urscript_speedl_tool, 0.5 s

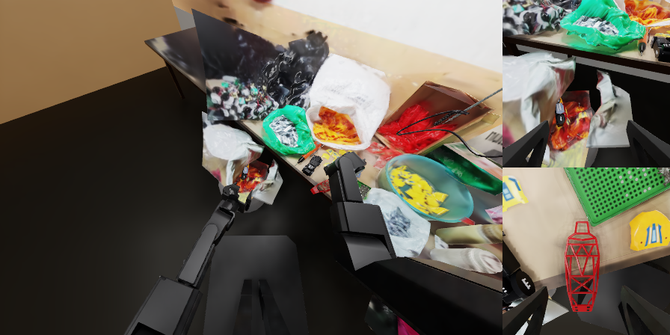R 379 593 273, 13 99 5, 39 0 -92, 70. L -36 580 229, 42 33 85, 89 2 -45, 75. Base. Camera 681, 0 87 50, 100 0 0

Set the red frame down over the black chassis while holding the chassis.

speedl(in_tool([0.003, 0.006, 0.022, -0.02, 0.03, 0.00]), a=5) # right
rq_move(72) # right
speedl(in_tool([-0.045, 0.093, 0.030, -0.03, -0.02, -0.02]), a=5) # left
rq_move(63) # left
set_base([0.000, 0.000, 0.000])
